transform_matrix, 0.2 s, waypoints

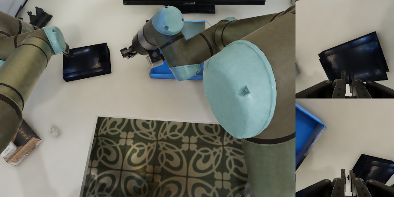R 575 49 96, 38 44 -81, -28 89 35, 10. L 648 262 127, 8 -41 -91, 55 78 -31, 8. Camera 12 12 902, 42 3 -91, -27 -95 -16
right matrix: -0.883 -0.280 0.376 0.575 -0.095 0.892 0.442 0.049 -0.459 0.354 -0.815 0.096; gripper: 0.010
left matrix: -0.834 0.547 0.076 0.648 0.473 0.778 -0.414 0.262 -0.285 -0.310 -0.907 0.127; gripper: 0.008

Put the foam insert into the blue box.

right matrix: -0.887 -0.242 0.392 0.583 -0.058 0.903 0.425 0.055 -0.457 0.355 -0.816 0.094
left matrix: -0.859 0.507 0.076 0.652 0.433 0.797 -0.422 0.275 -0.275 -0.329 -0.903 0.123
